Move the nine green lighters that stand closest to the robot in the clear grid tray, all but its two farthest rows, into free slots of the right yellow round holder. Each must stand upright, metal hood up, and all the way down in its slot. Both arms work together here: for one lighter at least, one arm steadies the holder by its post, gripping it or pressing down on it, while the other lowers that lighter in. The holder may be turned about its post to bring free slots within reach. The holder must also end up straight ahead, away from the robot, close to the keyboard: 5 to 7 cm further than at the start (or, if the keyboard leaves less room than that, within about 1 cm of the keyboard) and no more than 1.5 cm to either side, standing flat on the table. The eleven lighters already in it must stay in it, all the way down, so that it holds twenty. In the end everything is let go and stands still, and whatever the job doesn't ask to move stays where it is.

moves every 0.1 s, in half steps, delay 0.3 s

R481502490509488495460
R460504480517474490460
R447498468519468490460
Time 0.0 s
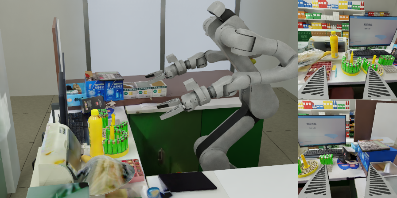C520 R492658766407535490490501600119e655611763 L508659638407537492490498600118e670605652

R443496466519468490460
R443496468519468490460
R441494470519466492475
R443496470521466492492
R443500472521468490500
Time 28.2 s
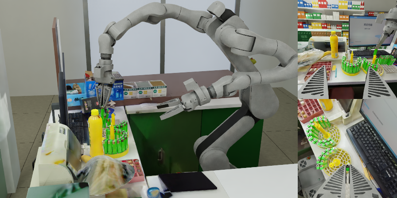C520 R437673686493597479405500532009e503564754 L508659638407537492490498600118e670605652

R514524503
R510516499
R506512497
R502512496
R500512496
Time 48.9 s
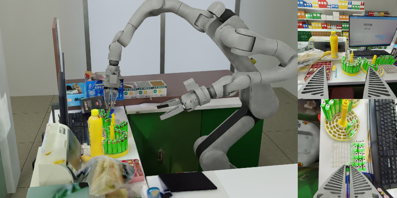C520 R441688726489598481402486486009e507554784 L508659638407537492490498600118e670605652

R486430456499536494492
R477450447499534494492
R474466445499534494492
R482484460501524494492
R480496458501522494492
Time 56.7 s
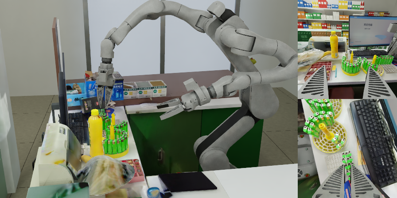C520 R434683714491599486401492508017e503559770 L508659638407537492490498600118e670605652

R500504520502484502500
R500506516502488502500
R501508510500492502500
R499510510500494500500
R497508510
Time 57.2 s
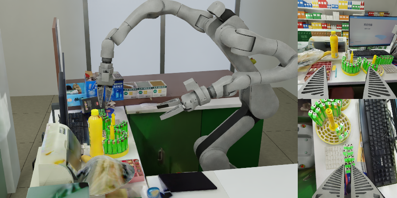C520 R433685722491599486401489490017e504558775 L508659638407537492490498600118e670605652

R501510508500496500500
R503512508500494500500
R501512508
R499508506502498500500
R500504504
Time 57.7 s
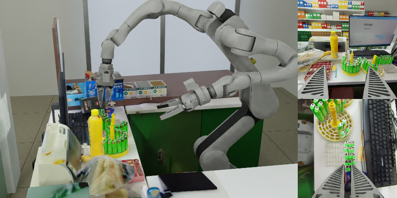C520 R433686724491599486402489485017e504558776 L508659638407537492490498600118e670605652

hold
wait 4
R508510497498500500500
R517516494
R519516494
R514512497
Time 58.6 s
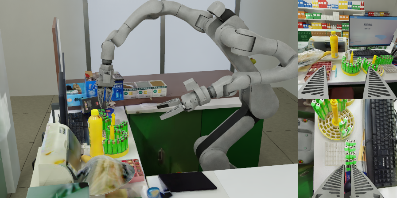C520 R433688724491599486402488483017e504559777 L508659638407537492490498600118e670605652

R518506500
R528502503
R526496505
R516492504
R494494481
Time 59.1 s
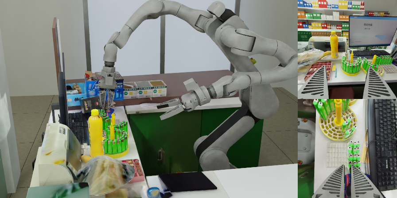C520 R436690724490598485402487483017e504558777 L508659638407537492490498600118e670605652

R480496458
R492504463
R507510487
R519506496
R524502497
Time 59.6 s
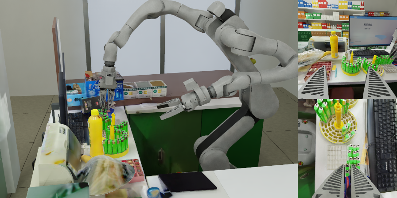C520 R436689720490598485402488483017e504558776 L508659638407537492490498600118e670605652

R519494496
R510488497
R495490475
R483496454
R494506461
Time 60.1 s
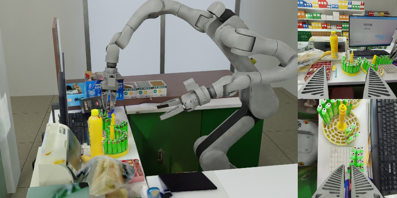C520 R439690720491599486402488483018e504557775 L508659638407537492490498600118e670605652

R508512485
R519506496
R524502497
R518494498
R510488497
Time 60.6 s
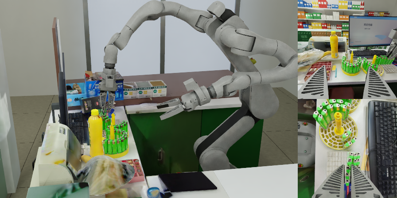C520 R438690714490599486402488483018e503559772 L508659638407537492490498600118e670605652

R501490472
R495496449
R500504460
R507510487
R512506497
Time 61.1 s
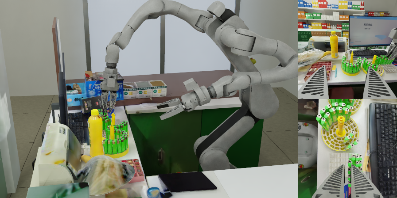C520 R440689713490598486402488483018e503558772 L508659638407537492490498600118e670605652

R516502498
R512494499
R508488499
R495490475
R485496454
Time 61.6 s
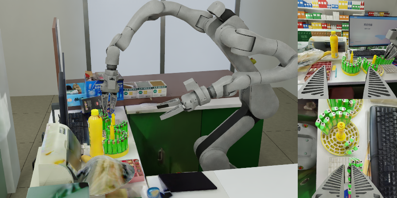C520 R441691709490598486402488483018e503559768 L508659638407537492490498600118e670605652

R490502461
R504508484
R511508495
R519506496
R526502499
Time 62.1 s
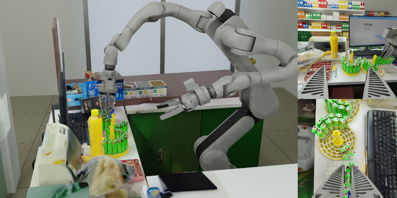C520 R439690704490598486402488483018e502561765 L508659638407537492490498600118e670605652

R516490498
R509484495
R494476501496500504500
R483470508495500508500
R483480504495500506500
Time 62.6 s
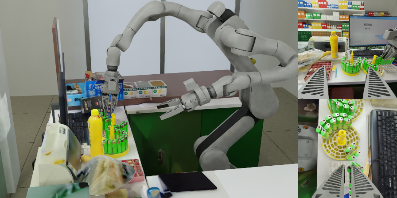C520 R442691704490599486402488483018e503559766 L508659638407537492490498600118e670605652

R492496499
R496506496
R498504496
R500502496
hold
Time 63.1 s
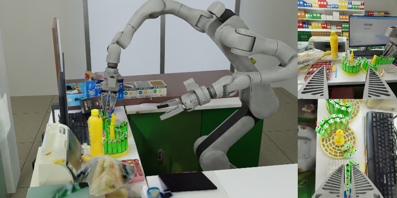C520 R440687705488598484403485484018e503557769 L508659638407537492490498600118e670605652

hold
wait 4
R500502498502500502500
R502504498504500504500
R502510500
R498514498
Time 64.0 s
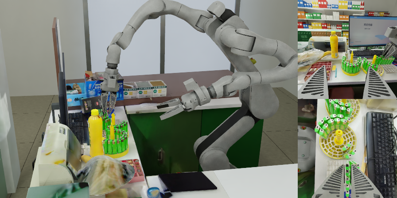C520 R440688705487598483403484483018e503557769 L508659638407537492490498600118e670605652

R496518500
R496518500
R496510500
R496506500
R496502500500500500482
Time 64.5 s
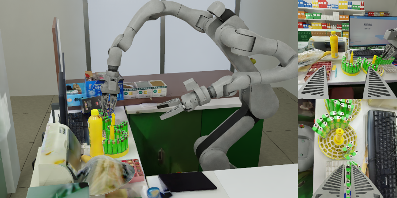C520 R440691705486598485403483483018e503559767 L508659638407537492490498600118e670605652

R498500500500500500482
R500500500500500500492
R500500500500500500492
R500500500500500500492
R502490500
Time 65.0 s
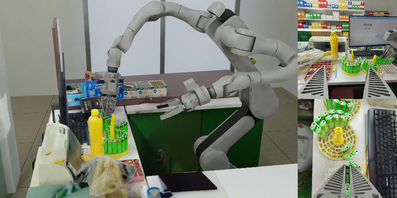C520 R439692705486598485403483483009e503560767 L508659638407537492490498600118e670605652

R504482500
R512460497
R519440494
R538442486500500500492
R554454484500496500492
R556464482
R544470482503484494492
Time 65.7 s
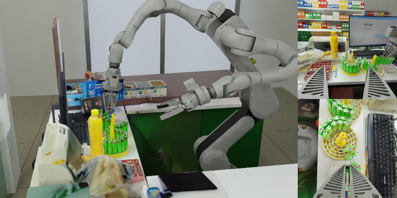C520 R443685704486598485403484482009e504554768 L508659638407537492490498600118e670605652

R536478484505468490492
R531486477503462490492
R531492475503462490492
R529500469503462488492
R526508464505464486492
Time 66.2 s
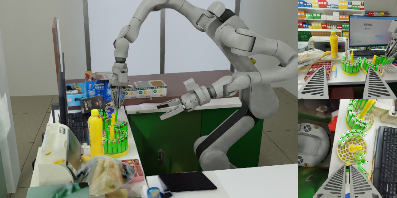C520 R456679700494599485406489466009e506547767 L508659638407537492490498600118e670605652

R512514463503472490492
R500518464501480494492
R497516472500486496492
R498514478500490496492
R501514486500494498492
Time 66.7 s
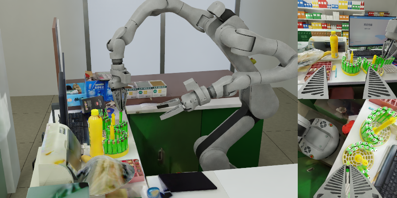C520 R460679693506599489420498441009e504553761 L508659638407537492490498600118e670605652

R503514492
R502512496
R498510496
R498512496
R498512498
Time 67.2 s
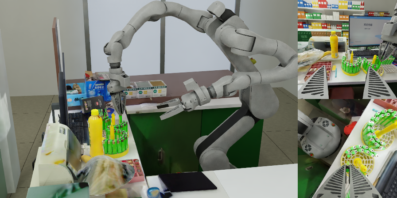C520 R460683690509599490423500436009e503559757 L508659638407537492490498600118e670605652

R500508500
hold
hold
hold
hold
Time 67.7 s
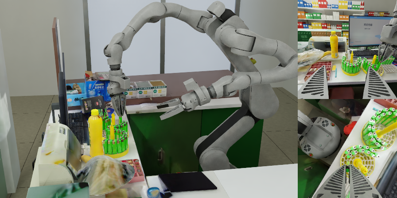C520 R460685689509599490423500436009e503561757 L508659638407537492490498600118e670605652

R498502500
hold
R498504500
R498504500
R498506500
R500506500
R500506500
R500506500
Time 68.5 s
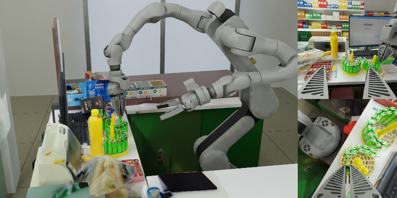C520 R460686689509599490423500436009e503562757 L508659638407537492490498600118e670605652

R500506500
R500504498
R500504498
hold
R498504500
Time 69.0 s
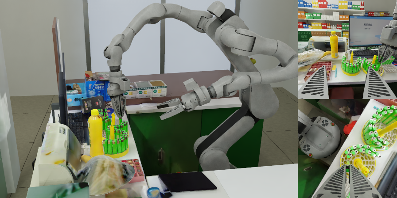C520 R460687690509599490423500436009e503562757 L508659638407537492490498600118e670605652

R498504500
R500504500
R500504498
R500506500
R500506500
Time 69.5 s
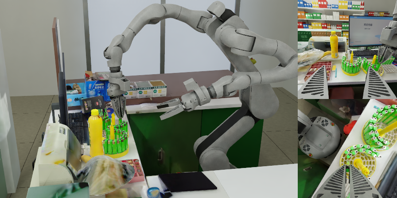C520 R460688690509599490423500436009e503563757 L508659638407537492490498600118e670605652

R500508500
R500510500
R500512500
R500510500
R500506500
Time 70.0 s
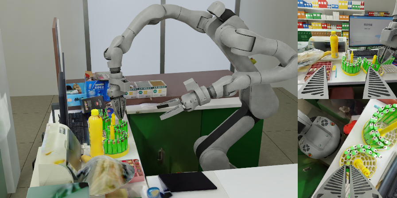C520 R460689689509599490423500436009e503564757 L508659638407537492490498600118e670605652

hold
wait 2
R500500500500500500514
R500500500500500500505
hold
hold
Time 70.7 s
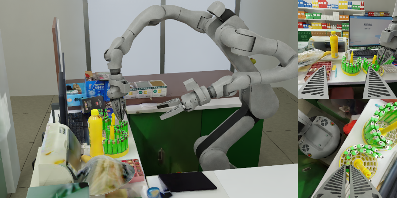C520 R460691689509599490423500436009e503565756 L508659638407537492490498600118e670605652

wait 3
R500488500
R500476500
R487462513498514504506
R475456524497526508506
R457464542497534510500
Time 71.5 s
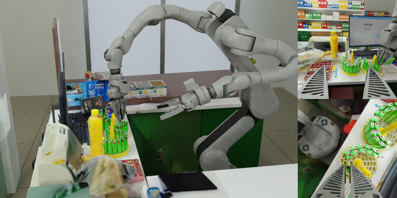C520 R460690690508599490424500436013e503564757 L508659638407537492490498600118e670605652

R451474549497536512500
R446488555497538512500
R451494549497534510500
R468498535499522506500
R475502528499518506500
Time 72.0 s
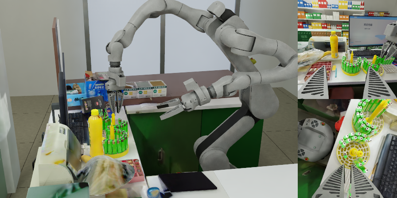C520 R452683697499599486411492455018e504555764 L508659638407537492490498600118e670605652

R475506526499520506500
R477506528499520506500
R482506522500516504500
R488504515500510502500
R493506511500506502500
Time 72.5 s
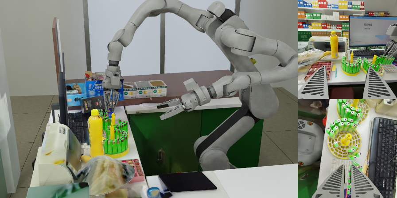C520 R444684705489598486405486473018e504554769 L508659638407537492490498600118e670605652

R493510509500506500500
R497512510500506500500
R497512510500506500500
R497510510500506500500
R495510510500506500500
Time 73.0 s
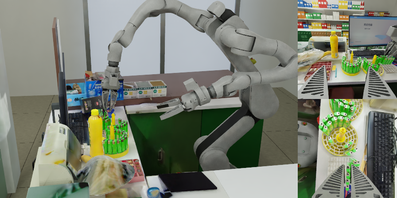C520 R440686708486598486404483479018e504555770 L508659638407537492490498600118e670605652

R495508510500506500500
R497506508
R500502504
hold
hold
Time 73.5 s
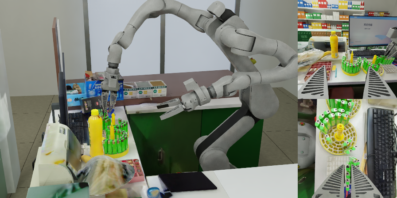C520 R439688709485598486403483482018e504556770 L508659638407537492490498600118e670605652

R498510504
R496520502
R496522502
R498520500
R498512498
R498508498
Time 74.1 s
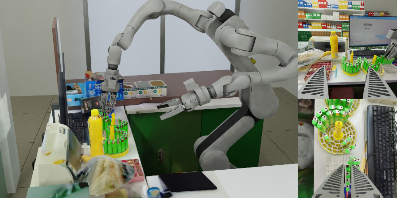C520 R439690710485598487403483484018e503558770 L508659638407537492490498600118e670605652

R498502498498498500482
R500500498498498498482
R500500498500500498492
R500500498500500500492
R502500498500500500492
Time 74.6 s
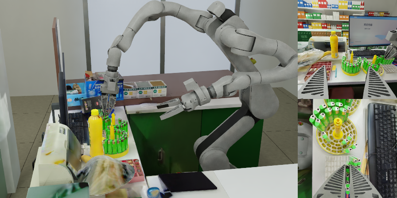C520 R438692710486598486403484484009e503560770 L508659638407537492490498600118e670605652

R502490498
R504482498
R517464492500492498492
R528452485500486496492
R537448478503472492492
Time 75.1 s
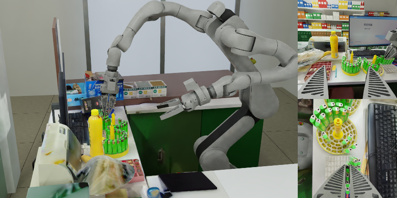C520 R438692710486598487403484483009e503559770 L508659638407537492490498600118e670605652

R537450476503464490492
R539456474503462490492
R539460476503462490492
R543468474503460490492
R545472471503460490492
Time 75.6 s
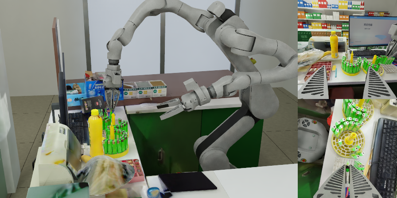C520 R447682706495599487407490464009e504553769 L508659638407537492490498600118e670605652

R550484467503460490492
R546494467503464492492
R533500477503476494492
R518514484501484494492
R509522487501486494492
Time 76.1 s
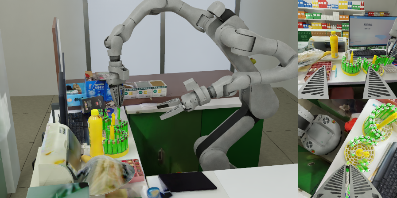C520 R458676700507599490424499435009e505552765 L508659638407537492490498600118e670605652

R511526487502486496492
R509522489502488496492
R507512493500494496492
R504510496
R504510498
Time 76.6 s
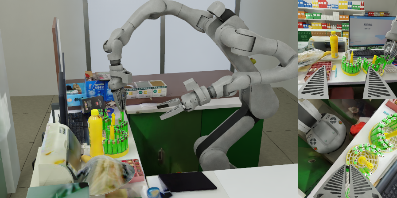C520 R462680696511599493434502425009e503557761 L508659638407537492490498600118e670605652

R502510498
R500510498
R500510500
R500512502
R498508502
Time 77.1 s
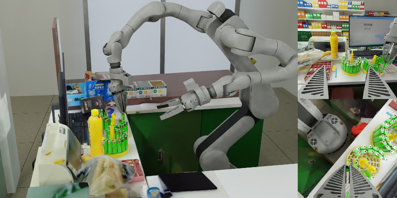C520 R463683696513599493435503424009e503561760 L508659638407537492490498600118e670605652

hold
hold
hold
hold
hold
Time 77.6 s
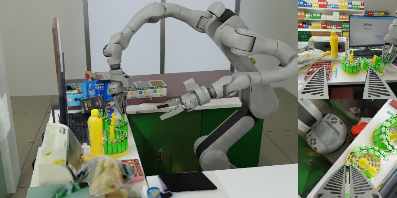C520 R463685695513599493435503424009e503562760 L508659638407537492490498600118e670605652

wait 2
R500500502
R498502504
R498504502
R500506502
R502506500
R500506500
R500506500
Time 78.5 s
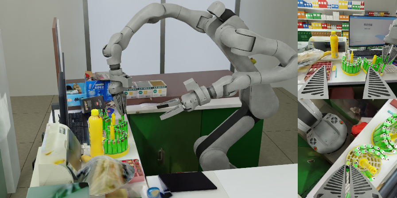C520 R462685696513599493435503424009e502562760 L508659638407537492490498600118e670605652

R498506498
R498504498
R498504498
R498504498
R498504498
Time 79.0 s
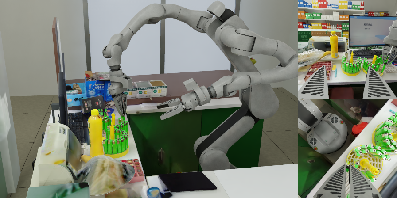C520 R463687696513599494435504424009e502563760 L508659638407537492490498600118e670605652

R498504498
R498504498
R498504498
R496504498
R500500500
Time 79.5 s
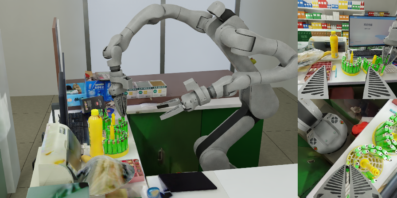C520 R463688696513599494436504424009e502564760 L508659638407537492490498600118e670605652

R500500500
hold
hold
hold
R498488500
R498476500
